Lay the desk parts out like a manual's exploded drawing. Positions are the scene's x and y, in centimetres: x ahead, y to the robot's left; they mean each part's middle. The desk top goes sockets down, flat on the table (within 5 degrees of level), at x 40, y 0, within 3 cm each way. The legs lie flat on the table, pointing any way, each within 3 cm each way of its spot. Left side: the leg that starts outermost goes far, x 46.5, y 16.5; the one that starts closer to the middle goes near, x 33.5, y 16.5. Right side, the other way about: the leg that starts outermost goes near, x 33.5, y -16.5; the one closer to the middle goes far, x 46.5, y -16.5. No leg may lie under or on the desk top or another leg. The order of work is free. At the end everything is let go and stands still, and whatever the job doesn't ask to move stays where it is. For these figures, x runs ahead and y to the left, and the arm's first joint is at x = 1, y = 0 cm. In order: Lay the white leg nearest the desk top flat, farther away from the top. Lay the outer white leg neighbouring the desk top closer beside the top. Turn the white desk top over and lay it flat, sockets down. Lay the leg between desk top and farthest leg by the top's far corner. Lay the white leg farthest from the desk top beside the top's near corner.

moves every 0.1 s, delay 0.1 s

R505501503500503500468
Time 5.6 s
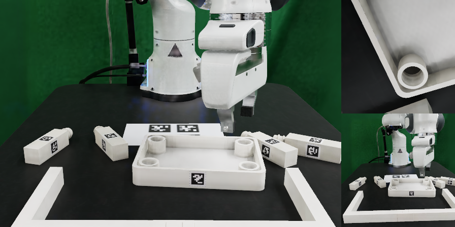C518 R525554401502600493546505589080e506422484

R509502506501506500468
R528506519502517500482
R543510529504527500500
R552518536504530501500
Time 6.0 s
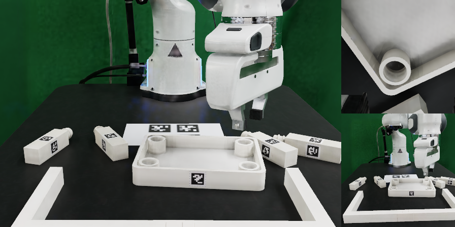C518 R533557406502600496562502578048e509423484

R548523533503530501500
R529521520502520501500
R516513509501509501500
R501502499500504501500
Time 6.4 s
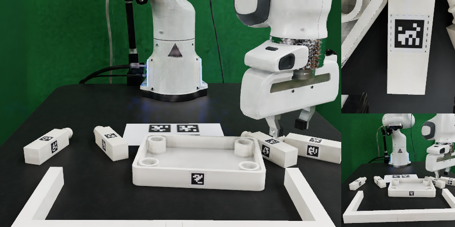C518 R550565418500600500585500553048e519425483

hold
hold
hold
hold
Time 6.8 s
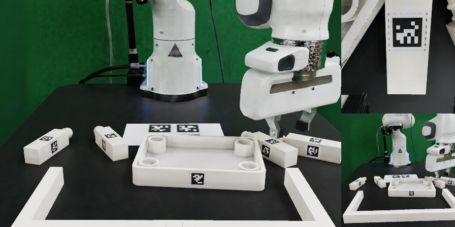C518 R550565418499600500586501551048e520426483

R501511500
R501522499
R501532498
R501532498
R501518499
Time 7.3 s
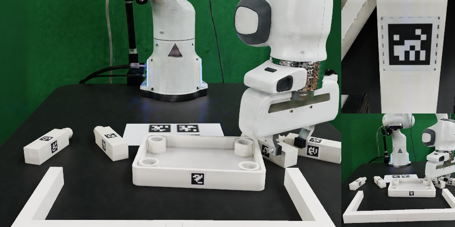C518 R550575418499600500586501551048e522430478

R501506499
R500497498
R500498499
hold
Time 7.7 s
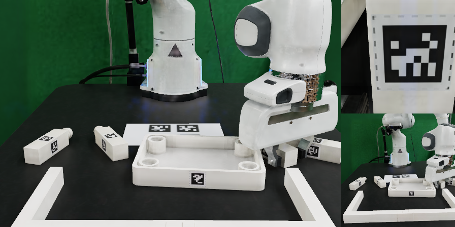C518 R550578417499600500586501551048e524433475

hold
R500500500500500500460
R500500500500500500460
R500500500500500500467
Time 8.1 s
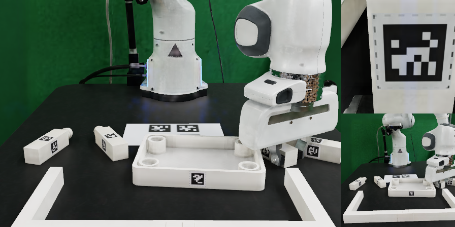C518 R550578417499600500586501551032e524433475

R500500500500500500471
R500491500500500500471
R500482500500500500471
R502468508500494500490
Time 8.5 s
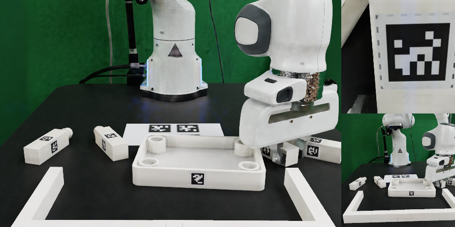C518 R551576417499600500586501551030e523432477

R504462515500488500490
R508474532500474499490
R511489543501461499490
R513502553500456499490
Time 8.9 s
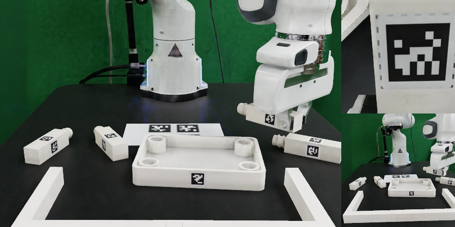C518 R554564426499600500567501574030e519423487

R514500552499454499490
R512506544500461500490
R509514535500469500490
R505517517500483499490
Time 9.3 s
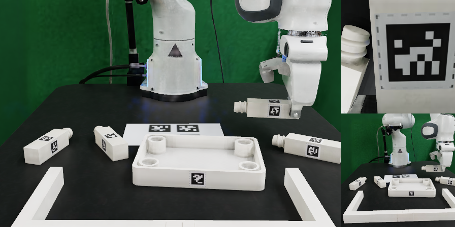C518 R560566447499600500510500599030e519420491

R502514507500494499490
R500505499
hold
hold
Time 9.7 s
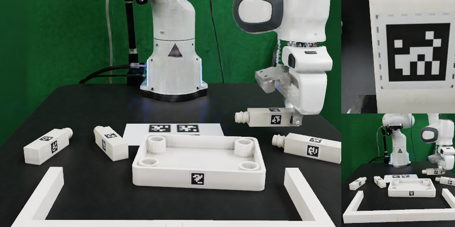C518 R561570450500600500499500600030e522423488

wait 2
R500507500
R500514500
R501518500
R501517499
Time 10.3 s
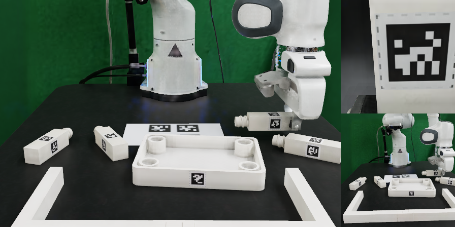C518 R561574450500600500499500600030e524425486

R500510499
R500505499
R501502499499500500525
R501501499499500500525
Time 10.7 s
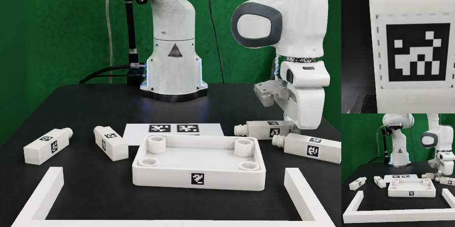C518 R561577450500600500499500600032e527428483

R501501501500500500520
hold
hold
hold
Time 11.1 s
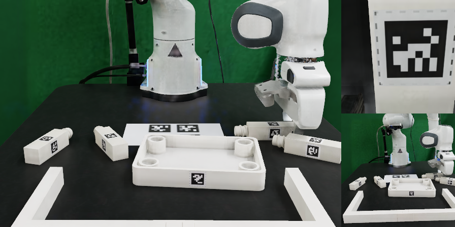C518 R561578450500600499499501600053e527428484

hold
hold
hold
hold
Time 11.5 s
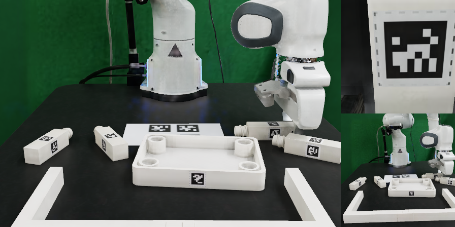C518 R561578450500600499499501600053e527427484

hold
R500492499
R500483499
R499467498500501500500
R499458499500502500500
R501471484500513500500
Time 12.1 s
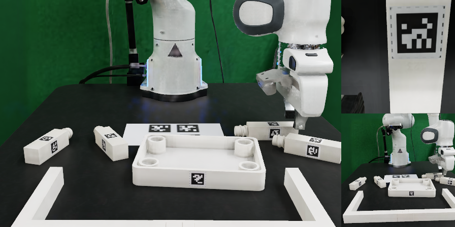C518 R562569449500600499500501600053e522423488

R504488470501524500500
R508505457501530500500
R509507453500532501500
R507504468500521501500
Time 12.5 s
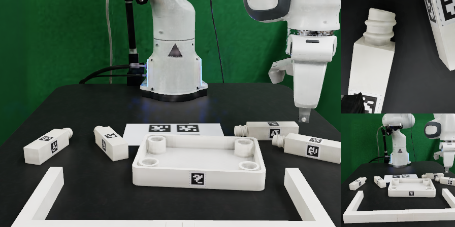C518 R563564435500600500537500593053e520422489

R505502484500511500500
R501500496500505500500
hold
hold
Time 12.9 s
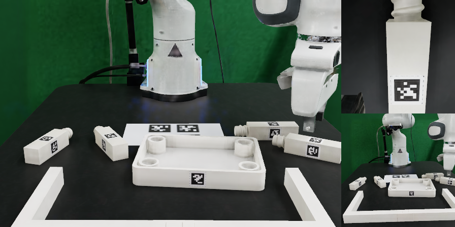C518 R564565428500600500551500586053e522424485

hold
hold
hold
hold
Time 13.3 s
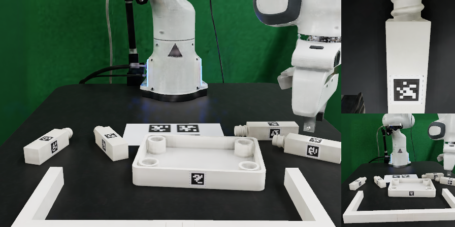C518 R564565428500600500551500586053e522425485

hold
hold
R500511501
R499522501
R500532500
